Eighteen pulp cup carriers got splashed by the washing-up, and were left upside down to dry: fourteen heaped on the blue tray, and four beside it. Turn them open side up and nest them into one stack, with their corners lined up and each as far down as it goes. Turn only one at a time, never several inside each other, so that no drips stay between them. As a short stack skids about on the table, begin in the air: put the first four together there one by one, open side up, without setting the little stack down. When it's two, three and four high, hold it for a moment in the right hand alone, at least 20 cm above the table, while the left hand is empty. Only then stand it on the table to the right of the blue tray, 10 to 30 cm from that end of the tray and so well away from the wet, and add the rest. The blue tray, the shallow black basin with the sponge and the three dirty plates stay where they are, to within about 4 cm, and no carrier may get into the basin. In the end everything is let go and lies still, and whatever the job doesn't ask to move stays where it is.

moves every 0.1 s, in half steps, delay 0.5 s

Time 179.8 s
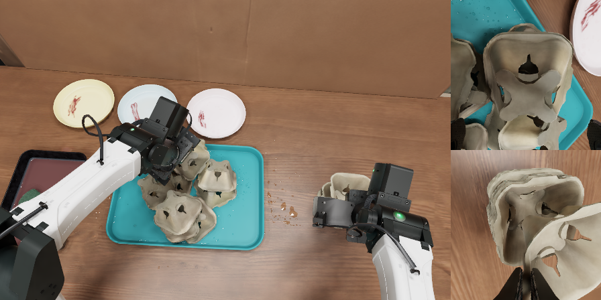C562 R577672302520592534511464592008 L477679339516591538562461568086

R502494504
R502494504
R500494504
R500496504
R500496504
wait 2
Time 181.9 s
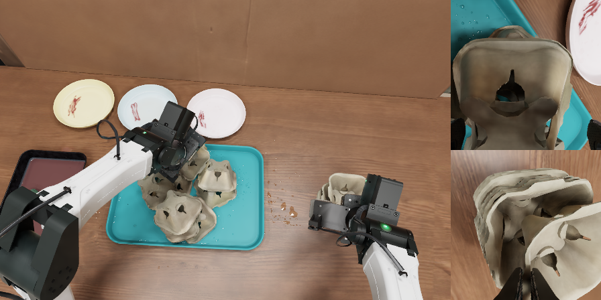C562 R577680304523588541511456589008 L480688345519589541561457566086

R491516485496498502526 L491516493496500500460
R493510491498498502526 L494510497498500500460
R496502496500498502517 L498504498498500500460
R496496500 L500502500500500500460
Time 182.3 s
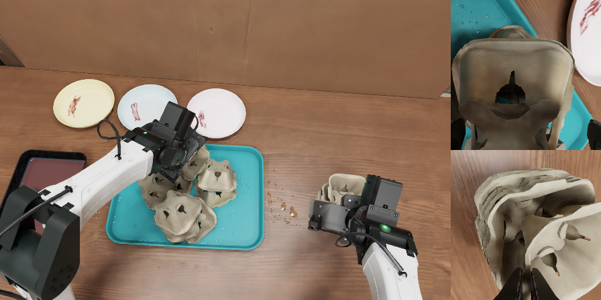C562 R577681304522588541512456589008 L480688345519589541561457566086

R498496500 L502500500500500500460
L500500500500500500460
L505480508506500497490
L507462515510500495490
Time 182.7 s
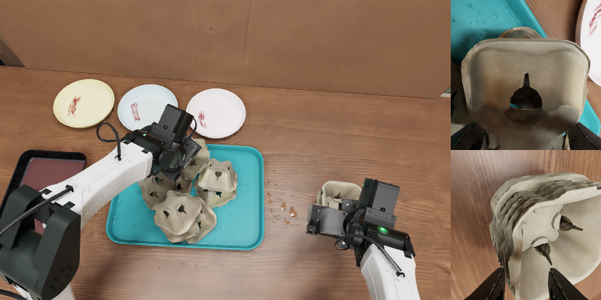C562 R577683302521590539512458590032 L479690345518590540561458567059

R493464485502500504505 L509436511510500495490
R487428471503500506505 L511412509510500495490
R476410478516500519500 L514388505513506487490
R474408500529502527500 L520372500520510478490
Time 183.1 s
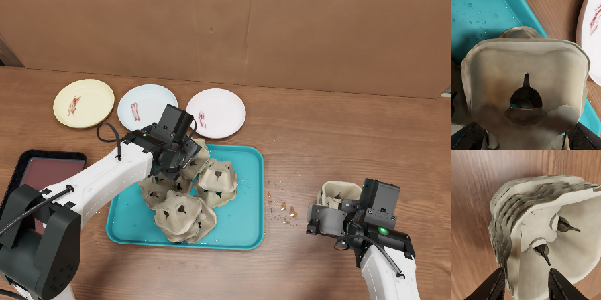C562 R576683302521589540512458590032 L479690345518590540561458567059

R458428498530502539500 L521374486523516470490
R443440495526500546500 L518384474523520466490
R435444496525498550500 L516412456521524464490
R431448494523498552500 L517434444517526464490
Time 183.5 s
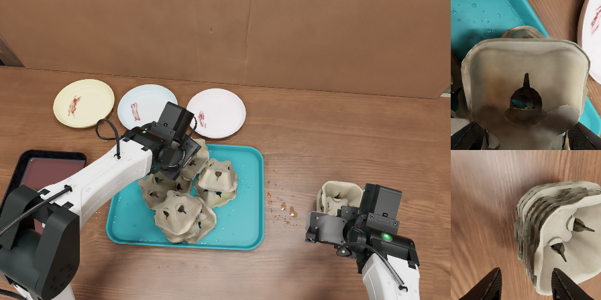C562 R573677296516591537513460591037 L479687344518591538562459568059

R429452493521496554500 L518446436515528464490
R425456489517496555500 L520446434515528462490
R422462487513494557500 L520446432517528462490
R422468483509494557500 L520446430517528462490
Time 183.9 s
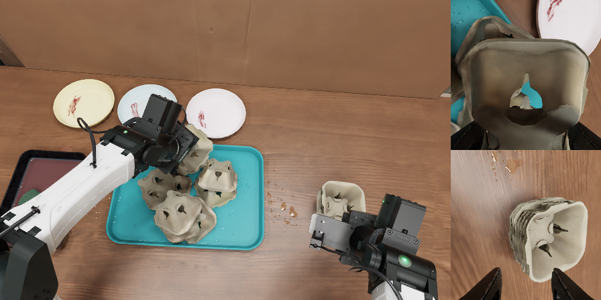C562 R567670292499588548523453585037 L482672341535582546559443557059

R422470479505492558500 L519450428515528462490
R422470479503492558500 L519452428515528462490
R422468479501490558500 L519454426515530462490
R422468477498488560500 L519454424515530462490
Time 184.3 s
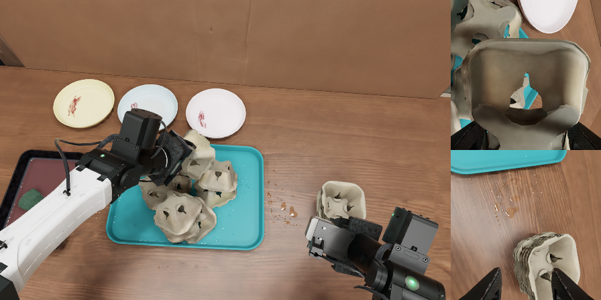C562 R557664290477579556532452581037 L483667332554571546553429546059

R421466475495486559500 L517454424515530462490
R419464475493484559500 L517454424512530461490
R417464474491480557500 L517458422510528461490
R419464471489478557500 L517460420508528461490
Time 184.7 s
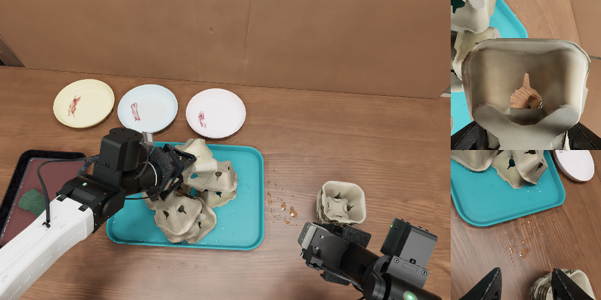C562 R546661286456569557541459581037 L485662322571555543544417534059

R421464471487478555500 L515462420507528463490
R421462471485476554500 L513462420507530463490
R425466471479476550500 L511466425505528465490
R435472474474478545500 L509470429501526472490
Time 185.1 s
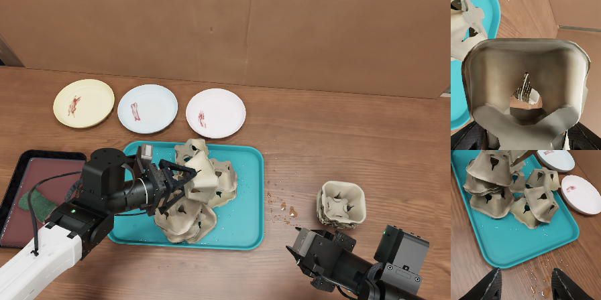C562 R535657283435555552544471585037 L487658312585536538531407519059

R448478477471482539500 L508476439498524476490
R456484482473486531500 L509476449498520480490
R462492485474488525500 L508482457497516484490
R469496489476492520500 L509488463495514488490
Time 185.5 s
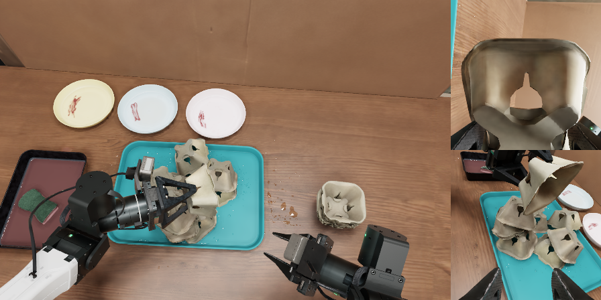C562 R522653279418539542537480591037 L488653301595515529514401506059

R475500492477494516500 L509488467497514490490
R477500494479494512500 L507490471497512490490
R480500496481494510500 L507492471497512492490
R480502498485494509500 L507494471495512492490
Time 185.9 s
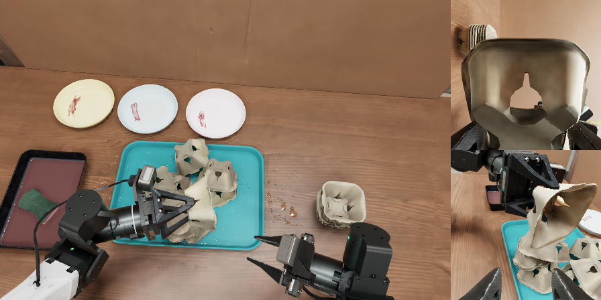C562 R515650277410528533531489594037 L488650295598504522504400503059

R482504500485496507500 L508492475497510492490
R488506499484498505500 L506494479495508494490
R494506503488500503500 L506498483494508499490
R496506504492502501500 L505496487496506498490
